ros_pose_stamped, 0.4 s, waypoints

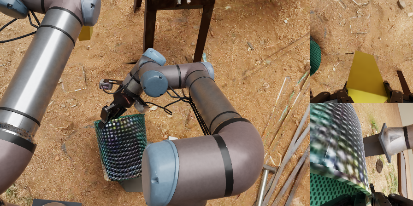R 353 140 277, -67 51 -54, -33 44 83, 11. L 660 231 504, 9 -25 -96, 96 29 2, 60. Camera 152 16 1307, 28 -5 -96, 9 -99 8
right_pose: {position: {x: 0.3527, y: 0.1401, z: 0.2767}, orientation: {x: 0.328, y: -0.814, z: -0.413, w: 0.244}}
right_gripper: {position: 0.0105}
left_pose: {position: {x: 0.6596, y: 0.2312, z: 0.5036}, orientation: {x: 0.593, y: 0.794, z: -0.073, w: 0.112}}
left_gripper: {position: 0.0600}

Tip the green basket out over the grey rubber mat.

right_pose: {position: {x: 0.3609, y: 0.1423, z: 0.3072}, orientation: {x: 0.465, y: -0.788, z: -0.396, w: 0.076}}
right_gripper: {position: 0.0000}
left_pose: {position: {x: 0.6596, y: 0.2312, z: 0.5034}, orientation: {x: 0.594, y: 0.793, z: -0.072, w: 0.111}}
left_gripper: {position: 0.0198}
